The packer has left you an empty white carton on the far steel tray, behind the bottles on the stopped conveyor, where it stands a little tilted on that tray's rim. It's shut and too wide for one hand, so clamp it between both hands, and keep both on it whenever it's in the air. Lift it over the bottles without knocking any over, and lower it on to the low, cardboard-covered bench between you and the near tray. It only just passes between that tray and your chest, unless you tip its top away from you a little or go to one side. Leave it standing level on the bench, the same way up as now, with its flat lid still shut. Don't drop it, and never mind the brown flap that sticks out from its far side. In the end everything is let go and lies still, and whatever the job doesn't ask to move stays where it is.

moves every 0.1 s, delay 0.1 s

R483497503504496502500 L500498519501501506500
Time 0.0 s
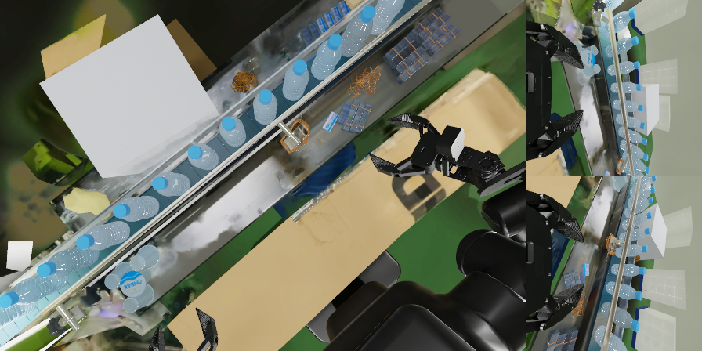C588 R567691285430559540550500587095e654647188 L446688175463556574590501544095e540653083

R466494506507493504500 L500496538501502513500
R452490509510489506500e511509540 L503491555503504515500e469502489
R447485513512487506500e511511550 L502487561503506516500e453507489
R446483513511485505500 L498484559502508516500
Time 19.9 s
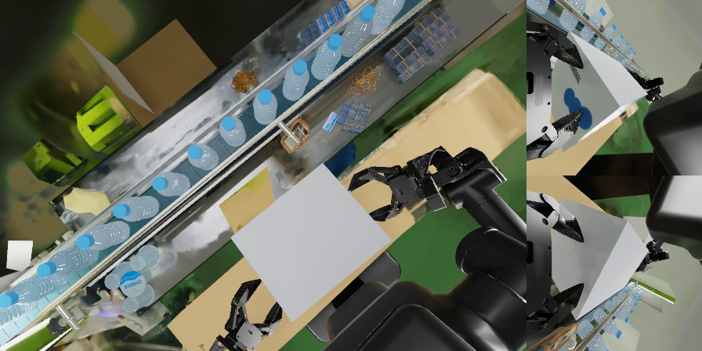C588 R558706235420539454441463571095e652657200 L510705186555540573555549432096e527658082

R513521471503498505500 L527524482505502502500
R506512478502498504500 L520513490504502501500e503496498
R509508475502498505500e503494495 L522509488505501501500e504493495
R514507470504498506500e505491493 L528508481507502503500
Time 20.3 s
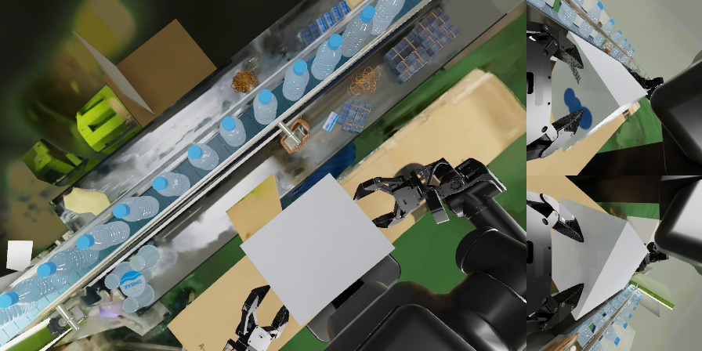C588 R563713229419538456442456569095e651656197 L516713180553538576553555435096e530657082

R518509465503498505500 L531511477505502502500
R511505473502498504500 L523507485504502502500
R507505479502498504500 L519506490504502501500
R506506481502498504500e501500501 L517507491504502501500e499497497
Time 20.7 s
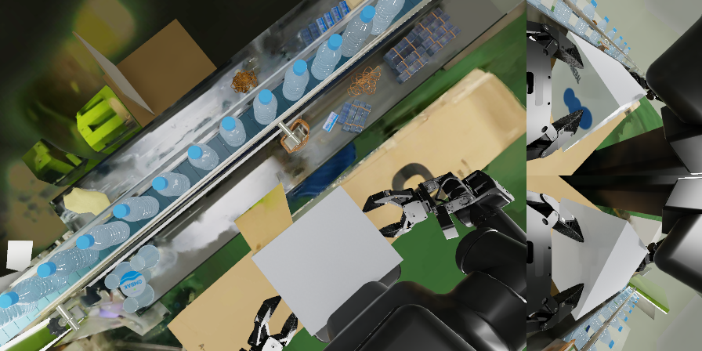C588 R570717221417537458444451567095e652654195 L523717172553536577551559438096e534656082

R505506483501498504500e502499503 L516508492503501501500e496496495
R504504483501498503500 L515505492502502501500
R502504485501498502500 L515503494502502500500
R500502487501498502500e500500500 L513502497503502500500
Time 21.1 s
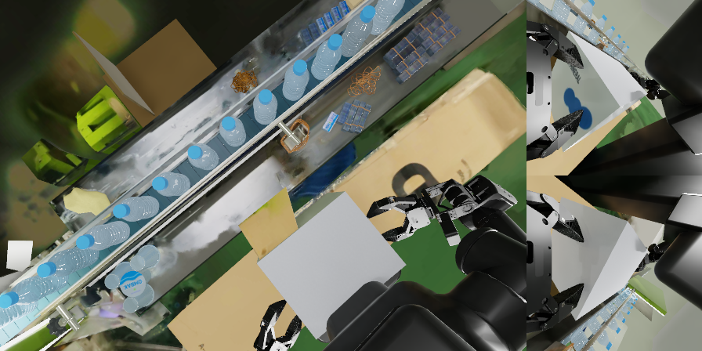C588 R573720217417536458445448566095e652654195 L526721169551536578549562439096e533655081

R499501488500498502500e502499503 L512502498e495497496
R500501487500498502500 L512502499e493494493
R500501486500498502500 L512501497
R499502487 L513501498501502500500
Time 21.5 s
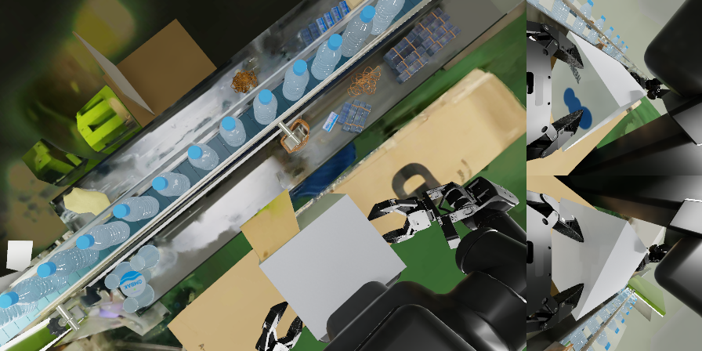C588 R574721216416536459446447565095e652654195 L526722168551535579549563440096e532654080

R499502487e503498504 L514502498
R499502487e505496505 L513501498e492493493
R499501488499497501500 L512500499e490493492
R499501488499497501500 L513500499500503499500
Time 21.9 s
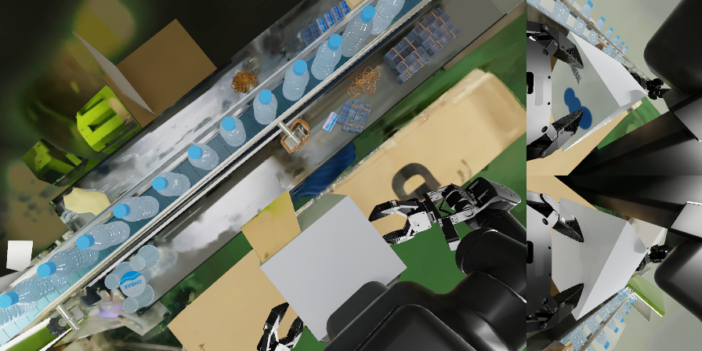C588 R575721216415535460447446565095e653653196 L527722168550535579548565441096e531653080

R498501488 L512500499
R498501488 L512500499
R498500488 L512500499
R498500488 L512500499
R498500488 L512500499
R498500488 L512500499
R498500488 L512500499
R498500488 L512500499
R498500488 L512500499
R498500488 L512500499
R500500494 L505500499
R503500501 L497500498
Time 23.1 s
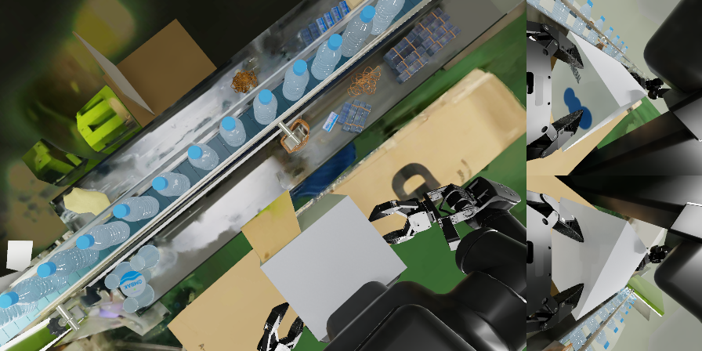C588 R575721216416535459446445564095e654653198 L527722168550535579548565441096e529652078

R514499510 L487499489
R525498518 L477498480e466490487
R519499515 L481500485e472489489
R517494514e512487519 L485495484
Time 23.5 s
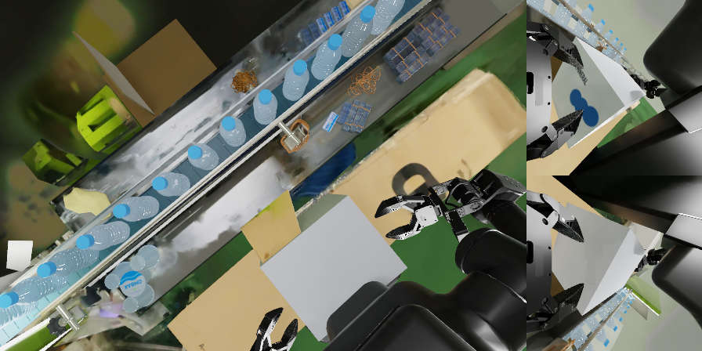C588 R580721220416534457445446564095e656652204 L522721164552533579548565441096e522651076

R517487514e514483520 L484488485
R519491510 L484490485
R515485508 L488485488e482479489
R513477509 L489477489e481472487
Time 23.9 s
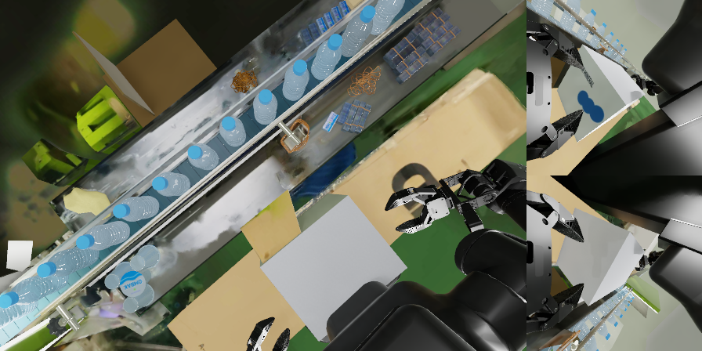C588 R586716225416534457446445564095e660647210 L516717159552534578548564440096e515646072

R510477506 L493478491
R507482502 L497482494
R504490500 L499490497
R502496500 L500497498
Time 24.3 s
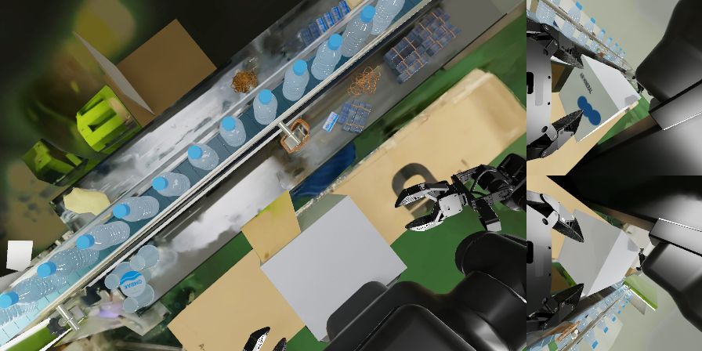C588 R589709227416534457445446564095e664640212 L513709156552534578548564440096e511637069

hold
hold
hold
hold
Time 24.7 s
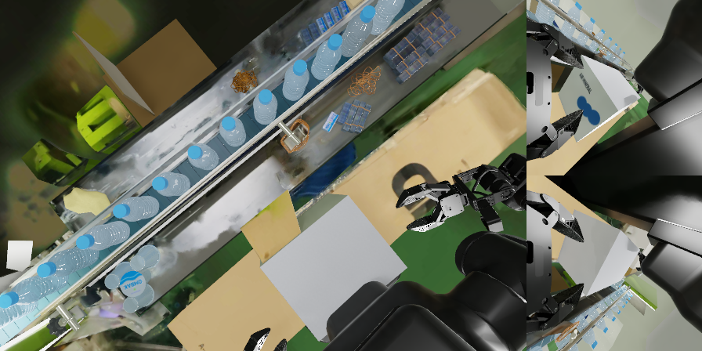C588 R589708227416534457445446564095e664639212 L514709156552534578548564440096e511636068

hold
hold
hold
hold
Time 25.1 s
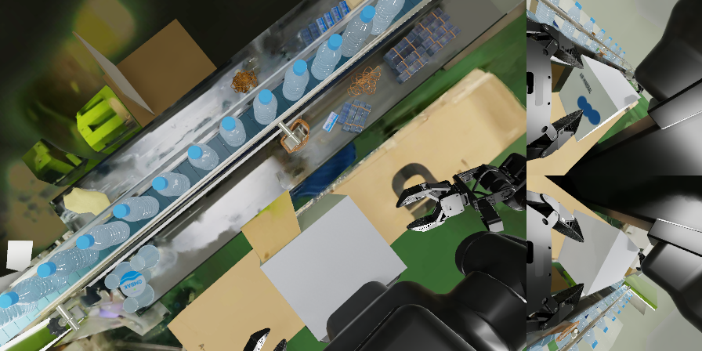C588 R589708227416534457445446564095e664639212 L513709156552534578548564440096e511636068

hold
hold
hold
hold
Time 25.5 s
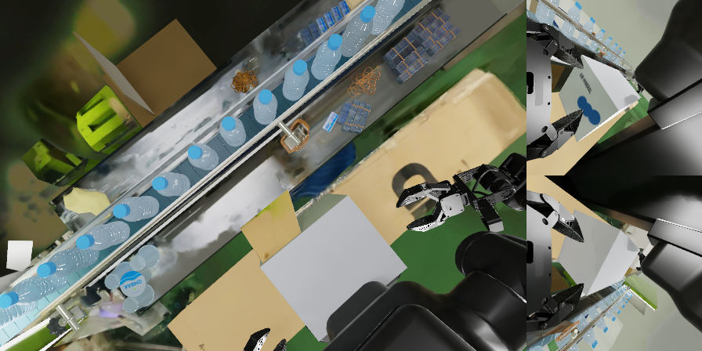C588 R589708227416534457445446564095e664639212 L513709156552534578548564440096e511636068

hold
hold
hold
